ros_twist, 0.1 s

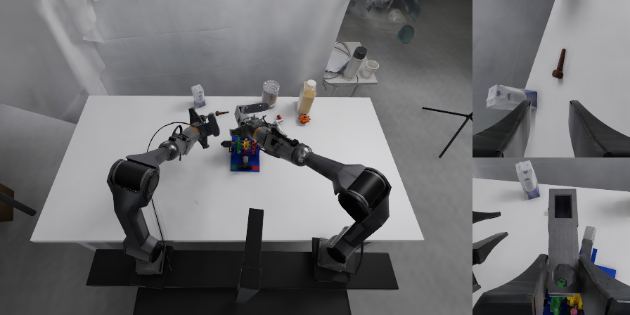R 402 -16 218, 76 31 -57, 28 -95 -14, 24. L 474 132 138, 82 -30 -49, -57 -29 -77, 29. Camera -173 38 927, 52 -2 -85, -1 -100 2

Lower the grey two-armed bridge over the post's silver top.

right_twist: {linear: {x: 0.029, y: -0.016, z: 0.030}, angular: {x: -0.27, y: 0.14, z: -0.57}}
right_gripper: {position: 0.000}
left_twist: {linear: {x: 0.095, y: 0.038, z: -0.061}, angular: {x: -0.33, y: 0.33, z: 0.48}}
left_gripper: {position: 0.028}
